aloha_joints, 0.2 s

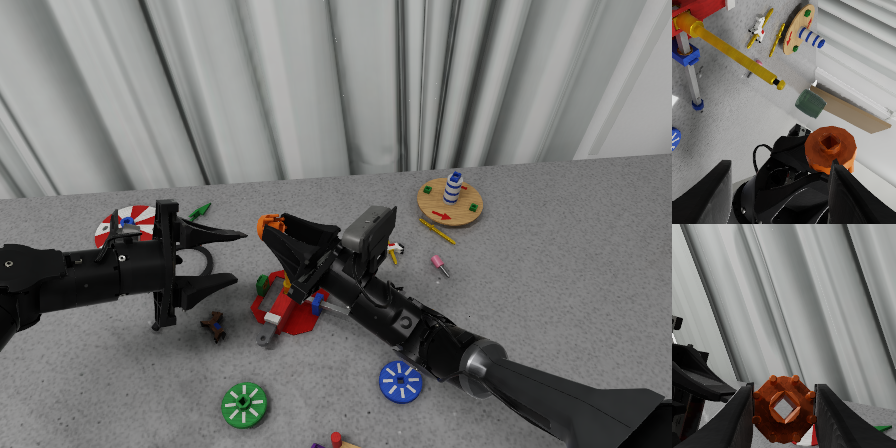R joints 30 97 -55 -24 -54 37, 390 -3 208, 62 76 21, 78 -54 -33, 31. L joints -11 89 -74 -71 54 -29, 367 67 194, 35 -85 -39, 53 -16 83, 48. Camera 2 -30 654, 66 -7 -75, -10 -99 0
[-0.192, 1.548, -1.296, -1.236, 0.943, -0.509, 0.48, 0.520, 1.693, -0.965, -0.425, -0.941, 0.650, 0.31]

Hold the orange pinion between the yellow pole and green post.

[-0.197, 1.584, -1.321, -1.407, 0.948, -0.540, 0.48, 0.514, 1.721, -0.974, -0.401, -0.984, 0.644, 0.00]
